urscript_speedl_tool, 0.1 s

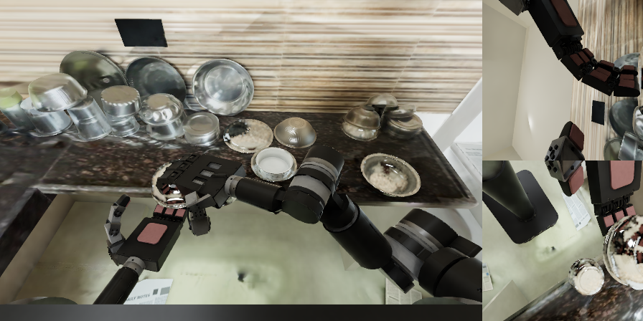R -111 546 292, -75 54 -39, -7 52 85, 117, tips -35 84 168, 76 208 224, 77 235 198, 69 255 168. L -267 509 338, -65 -16 74, -75 4 -66, 117, tips -32 -93 163, 59 -217 210, 56 -243 185, 52 -260 152. Base. Camera 685, 0 75 66, 100 1 0

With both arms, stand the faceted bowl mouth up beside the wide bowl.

speedl(in_tool([0.000, 0.000, 0.000, 0.00, 0.00, 0.00]), a=5) # right
rq_move(0) # right
set_thumb([0.000, 0.000, 0.000]) # right
set_index([0.000, 0.000, 0.000]) # right
set_middle([0.000, 0.000, 0.000]) # right
set_ring([0.000, 0.000, 0.000]) # right
speedl(in_tool([0.000, 0.000, 0.000, 0.00, 0.00, 0.00]), a=5) # left
rq_move(11) # left
set_thumb([0.000, 0.000, 0.000]) # left
set_index([0.000, 0.000, 0.000]) # left
set_middle([0.000, 0.000, 0.000]) # left
set_ring([0.000, 0.000, 0.000]) # left
set_base([0.000, -0.051, 0.00])
